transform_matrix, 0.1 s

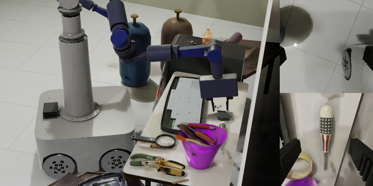R 588 -784 118, 16 -6 -99, 95 -27 17, 50. L 323 411 -199, 31 -2 -95, -2 -100 1, 82. Base. Head -56 50. Camera 76 -2188 1105, 10 84 -53, 99 -12 0
right matrix: 0.281 0.946 0.161 0.588 0.960 -0.274 -0.061 -0.784 -0.014 0.172 -0.985 0.118; gripper: 0.050
left matrix: 0.952 -0.018 0.306 0.323 -0.012 -1.000 -0.020 0.411 0.306 0.015 -0.952 -0.199; gripper: 0.082
base: 0.000 0.000 0.000
head: -0.983 0.870

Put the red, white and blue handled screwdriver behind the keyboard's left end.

right matrix: 0.281 0.946 0.161 0.591 0.960 -0.274 -0.061 -0.786 -0.014 0.172 -0.985 0.093
left matrix: 0.952 -0.019 0.306 0.323 -0.013 -1.000 -0.020 0.411 0.306 0.015 -0.952 -0.199
